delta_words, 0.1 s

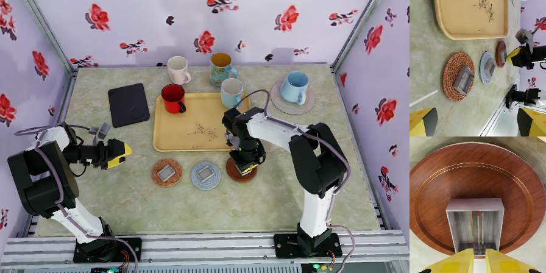R 145 916 413, 8 99 -15, 88 0 47, 9. L -255 838 421, 86 47 21, 49 -87 -5, 68. Camera 955, 0 86 51, 100 0 0

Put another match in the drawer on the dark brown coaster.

R left 17 up 24 away 20 tipaway 5 cw 5 tipleft 3 L right 0 open 1
